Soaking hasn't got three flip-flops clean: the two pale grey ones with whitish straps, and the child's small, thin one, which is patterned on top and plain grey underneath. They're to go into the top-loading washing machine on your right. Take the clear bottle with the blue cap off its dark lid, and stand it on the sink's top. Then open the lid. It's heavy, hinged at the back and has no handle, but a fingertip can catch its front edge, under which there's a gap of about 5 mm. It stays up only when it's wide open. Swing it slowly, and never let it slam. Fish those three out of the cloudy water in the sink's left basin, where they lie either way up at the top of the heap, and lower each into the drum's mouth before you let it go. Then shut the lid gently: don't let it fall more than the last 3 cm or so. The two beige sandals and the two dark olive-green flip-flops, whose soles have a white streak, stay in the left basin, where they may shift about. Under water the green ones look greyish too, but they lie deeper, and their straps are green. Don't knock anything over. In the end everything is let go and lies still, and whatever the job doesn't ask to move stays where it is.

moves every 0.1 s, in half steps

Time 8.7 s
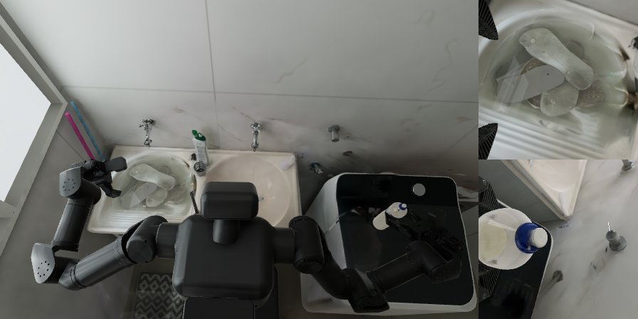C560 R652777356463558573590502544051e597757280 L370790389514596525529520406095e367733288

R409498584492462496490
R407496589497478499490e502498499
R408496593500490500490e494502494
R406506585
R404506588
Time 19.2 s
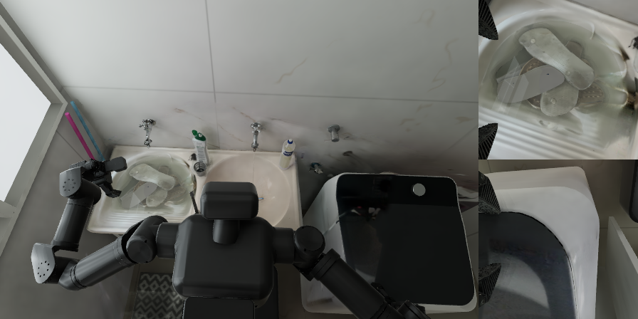C560 R645838282508589545504454589060e602706247 L370790389514596525529520406095e367733288

R503478541513500500500
R503480543516500499500
R503480543521500500500
R503480543523500499500
R503480543525500500500
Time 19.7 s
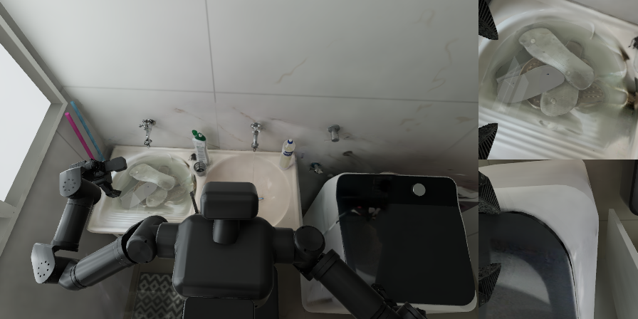C560 R645836282508586551504448586060e601706246 L370790389514596525529520406095e367733288

R503480543527500500500
R503482543529500499500
R505482542529500499500
R505480542528502497500
R505480542530504495500
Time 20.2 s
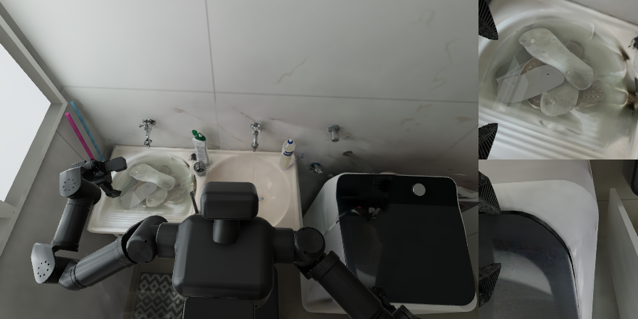C560 R645835281510577563503436577060e599711245 L370790389514596525529520406095e367733288

R505478541531506492500
R504478539531506492500
R505478536531506492500
R505478534531508492500
R506478532533510491500
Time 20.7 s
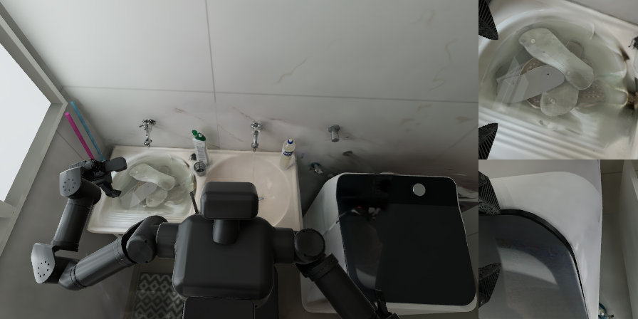C560 R645833281519564575503424565060e593718241 L370790389514596525529520406095e367733288

R505478528534512489500
R506478525536514488500e460550488
R505478523536516488500
R507478521536520488500
R506478519536520488500
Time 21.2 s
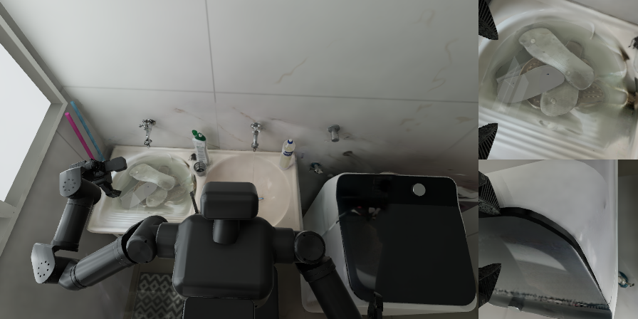C560 R645831279533546583502412548060e585728239 L370790389514596525529520406095e367733288

R506480519534520489500
R506480519532520490500
R506480519529518491500
R507480521525516492500
R507482521519508494500
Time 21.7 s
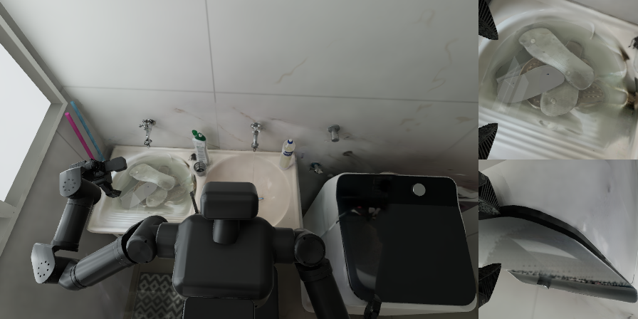C560 R645830278550527582502405530060e577737239 L370790389514596525529520406095e367733288

R505482523513502496500
R506482525510498497500
R506482525508498498500
R506482525508498498500
R505482523508498498500
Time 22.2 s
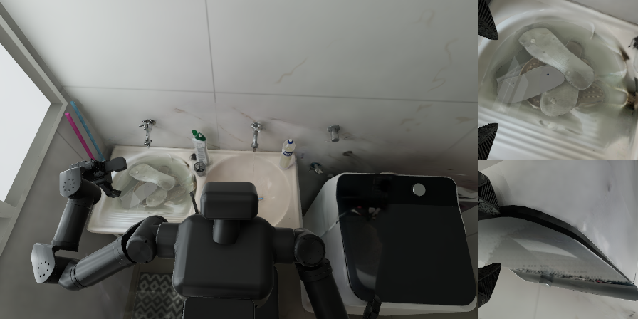C560 R645830278551526582502404529060e576738239 L370790389514596525529520406095e367733288

R505482523510498497500
R505482523510498497500
R506482525510498499500
R506482525508498499500
R506482525508498498500
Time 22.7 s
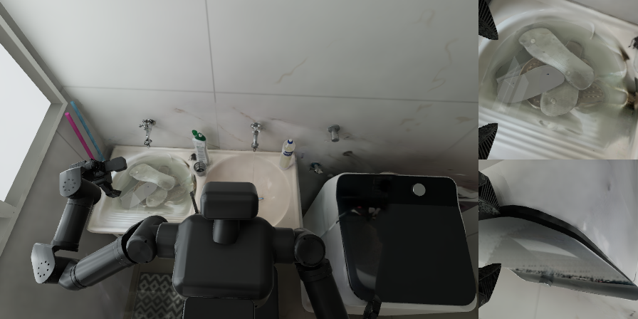C560 R645830278551526582502404528060e577738239 L370790389514596525529520406095e367733288

R505482523510498497500
R505482523510498497500
R506482525510498497500
R506482525508498498500
R505482523508498498500
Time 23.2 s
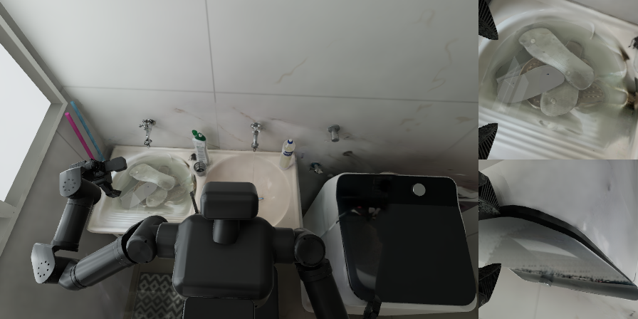C560 R645830278551526582502404528060e577738239 L370790389514596525529520406095e367733288

R505482523508498498500
R505482523510498497500
R505482523510498497500
R507476521510500497500
R506468517510500497500
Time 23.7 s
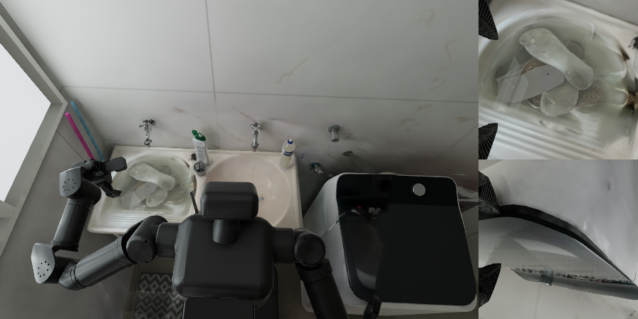C560 R645829278551525582502404528060e576738239 L370790389514596525529520406095e367733288

R505460515510498497500
R505458515510498499500
R507454515512500498500
R507452515511500496500
R506448513511500496500
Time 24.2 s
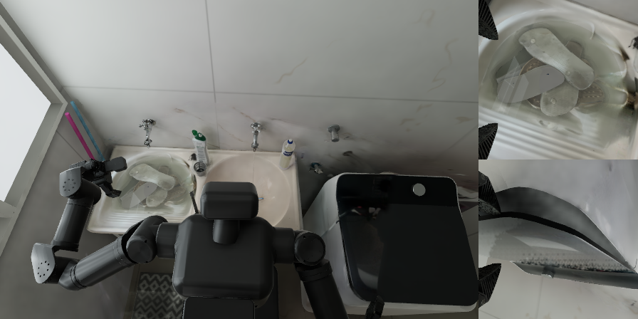C560 R645823277551523583502403525060e575733236 L370790389514596525529520406095e367733288

R506444513511500496500
R506440513512498498500
R506438513512498498500
R506434513511498496500
R506432511511500496500
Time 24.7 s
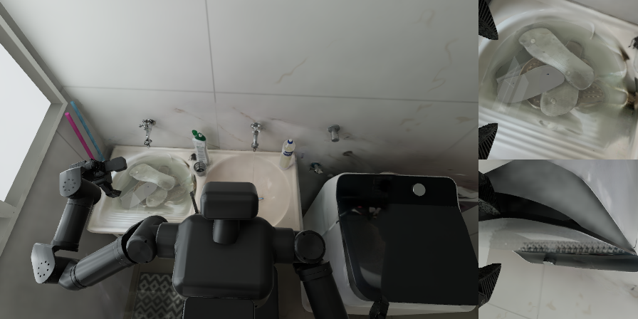C560 R645814277551520584502402522060e574727233 L370790389514596525529520406095e367733288

R506428513511500496500
R507426515512498498500
R507422517514498498500e508450491
R506418519513498496500
R505414523513496496500
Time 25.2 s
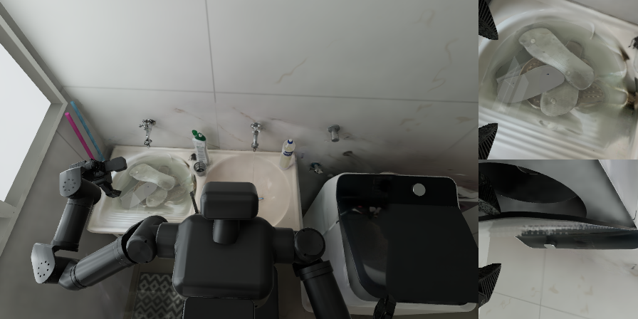C560 R645798278551514585502401515060e573715230 L370790389514596525529520406095e367733288

R506410525514496498500
R507404529516496497500
R507402534515496495500
R508402537515496495500
R508402539516494497500
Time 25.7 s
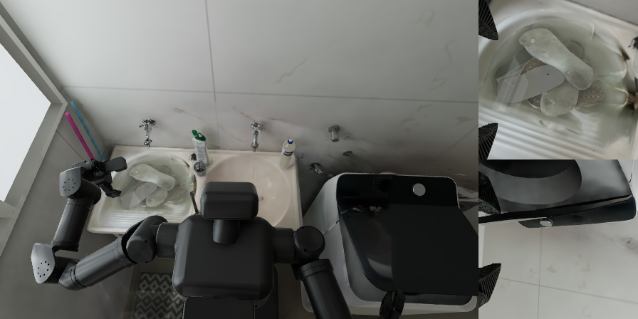C560 R645780282549507587502400508060e572703228 L370790389514596525529520406095e367733288

R508402544516494497500e510446505
R507402546516494497500e511448507
R506406551515492495500
R506408553515492495500
R508408556518492496500
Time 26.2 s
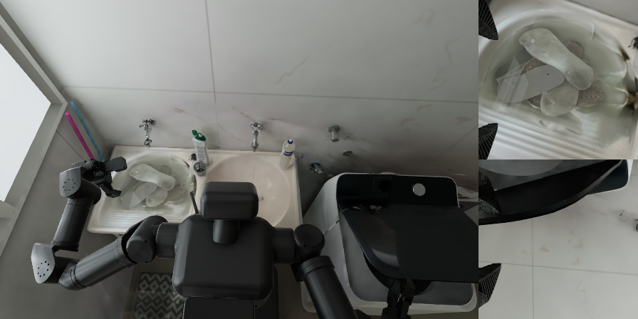C560 R646763290545500589501400500060e572693229 L370790389514596525529520406095e367733288

R506410559518492496500
R507414561515492495500
R505416561515492495500
R504420564514492498500e515464514
R504424564514494498500e518466515
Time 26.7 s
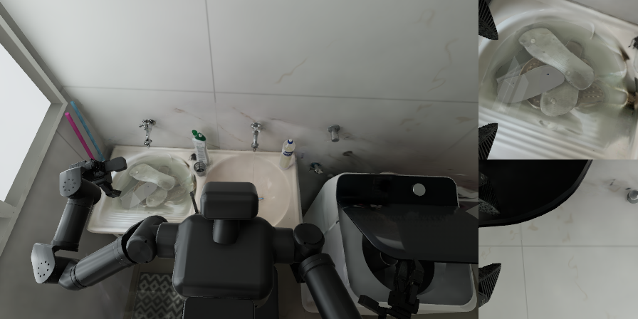C560 R647744303540490591501401489060e574685231 L370790389514596525529520406095e367733288

R503428568513492496500
R502430571513492496500
R503436575513492496500
R501442575513492496500
R500448578511490496500
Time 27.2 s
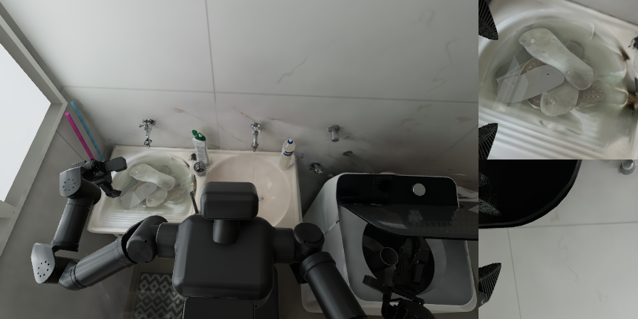C560 R647732317536481591499402480059e576681233 L370790389514596525529520406095e367733288

R499452580511490496500
R499456582511490496500
R498458585512490498500
R496460585510490499500
R494464584510490497500e525530505
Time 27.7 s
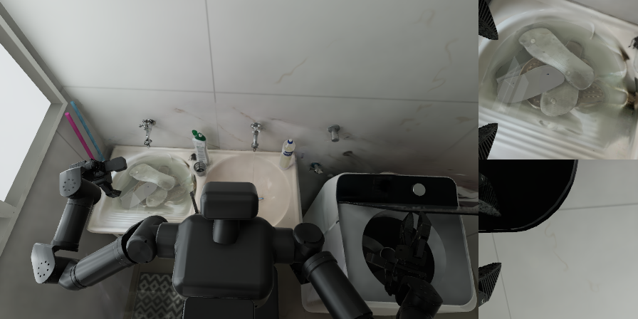C560 R649722337530473592499404472058e584683236 L370790389514596525529520406095e367733288

R494472578508492498500e524536503
R494472571510492497500
R494476567508492498500
R496478564506492498500
R494482559504494499500
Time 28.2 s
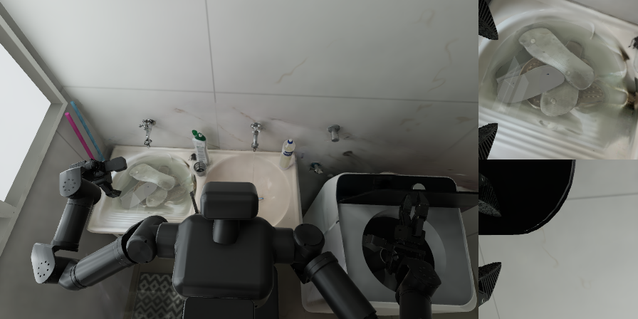C560 R649717352525468591498406467058e590689239 L370790389514596525529520406095e367733288

R494484554504494499500e522528510
R493486549504494499500e520530508
R496484545506494498514
R495486544504494499500
R495488542502494499496
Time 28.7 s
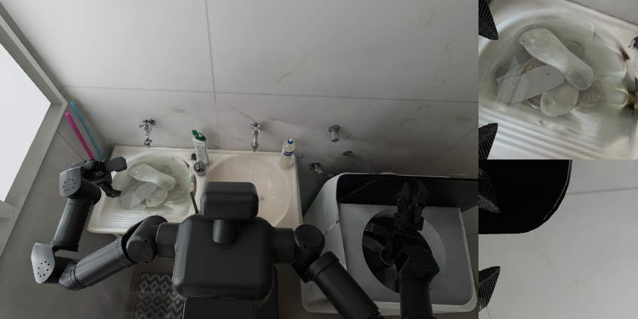C560 R649715361522466591498406465067e595694241 L370790389514596525529520406095e367733288

R496492533502496499490
R496492527501496497490
R497486484501498497495
R495482447e460502469
R501488426e450502462
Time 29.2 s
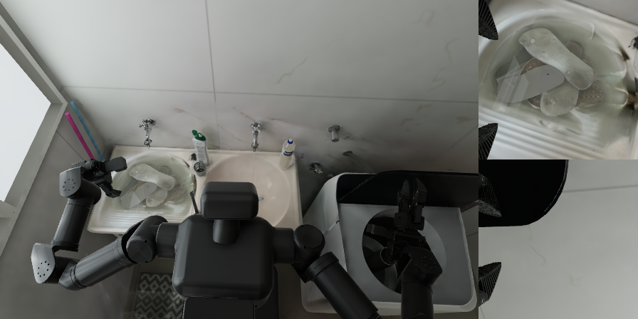C560 R647713359518465592499406465058e594694240 L370790389514596525529520406095e367733288

R506486429
R505492458
R504498486
hold
hold
L499524504496496499500
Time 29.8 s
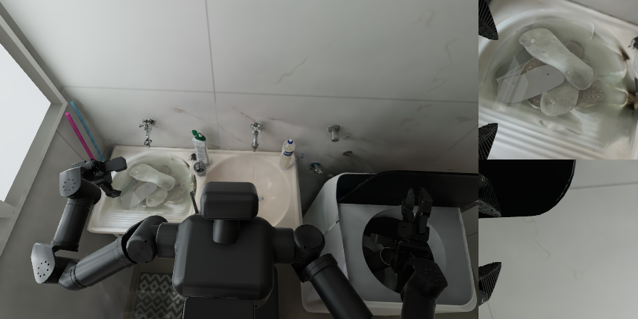C560 R648712352520465592498407464057e589694237 L370791389514596524529519406095e367733289

L497550509493494498500
L494580513489490493500
L490596516487484492500
L487602517485482492500
L487600517485484492500
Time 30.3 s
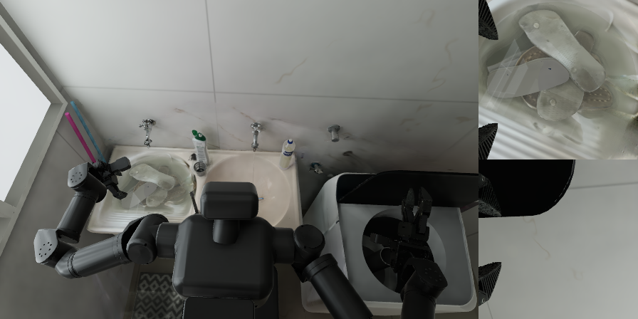C560 R648711352520465592498407464057e589693237 L368812393518597517541508409095e365732299

L481590512484488497500
L478580509482494502500
L477570507477498507500
L476566510474498511500
L485556519479496507500
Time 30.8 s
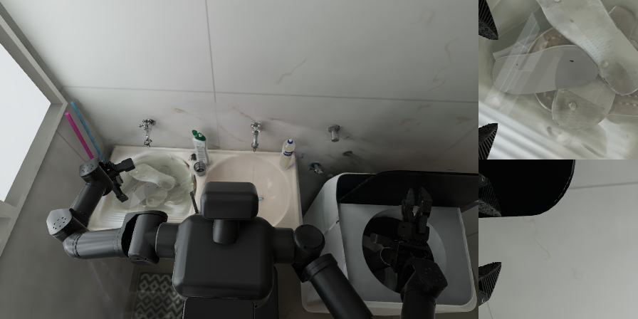C560 R648711352520465592498407464057e589693237 L362832393513599497545492411095e367735316

L498550528484494503500
L500526521492496501500
L506506513
L499496504
hold
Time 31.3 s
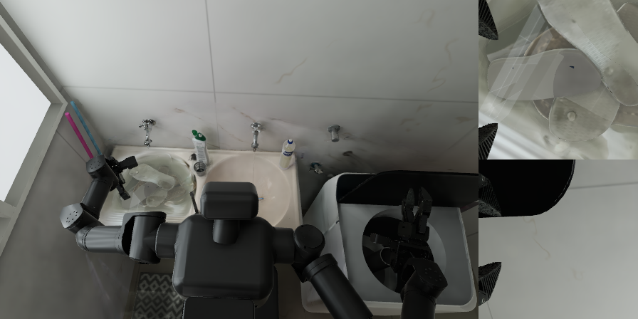C560 R648711352520465592498407464057e588693237 L362837396512599492547487413095e372742323

hold
R480516504495500510500 L500522500499500504500
R459530511490498520500 L501542497501500510500
R426548520486496534500 L506570492502498512500
R405562524483494543500 L504582486502498514500
R388570532482490550500e463484483 L505576484500498513500
